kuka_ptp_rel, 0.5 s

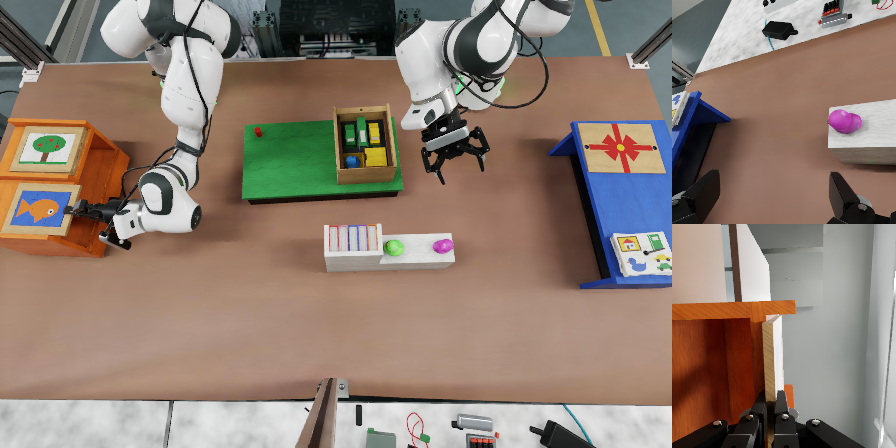R joints -116 -56 121 -119 -44 116 47, 526 -707 194, -5 -100 0, -1 0 100, 9. L joints -10 -13 -29 -139 52 126 -72, 475 333 292, 58 45 -68, 15 -88 -46, 89. Camera 853 32 1049, -32 -1 -95, 0 100 -1

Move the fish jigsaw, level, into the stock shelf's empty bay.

R: PTP_REL {A1 0.03, A2 0.10, A3 -0.01, A4 -0.01, A5 0.14, A6 -0.04, A7 0.05}
R: GRIP(0.2)
L: PTP_REL {A1 0.23, A2 -1.52, A3 1.41, A4 -2.74, A5 -1.47, A6 -6.56, A7 5.02}
L: GRIP(89.4)
